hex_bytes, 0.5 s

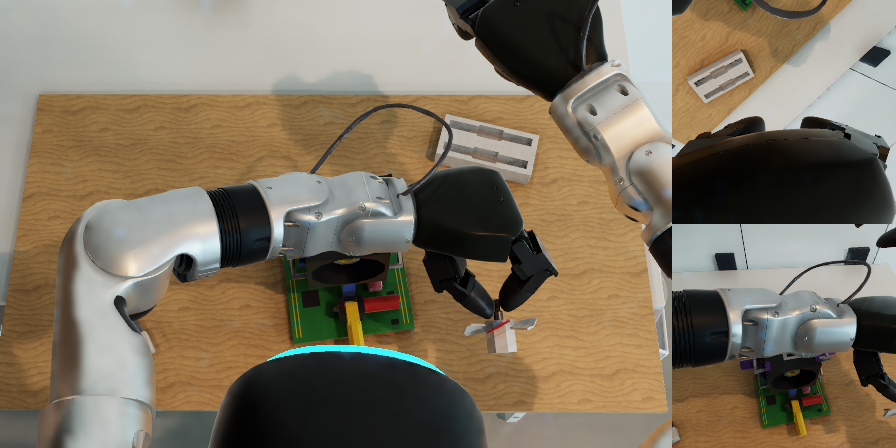R 123 606 414, -22 89 40, -73 -43 53, 28, tips -30 66 135, -29 100 127, -56 40 57. L 132 699 218, 30 83 -47, 95 -26 14, 4, tips -2 78 128, 2 88 130, 43 42 57. Camera 859, -1 92 38, 100 1 0

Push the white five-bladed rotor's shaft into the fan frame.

800800800800800800A598008008008008008008008008007B578E7097974CA536FFF800800800800800800800800800
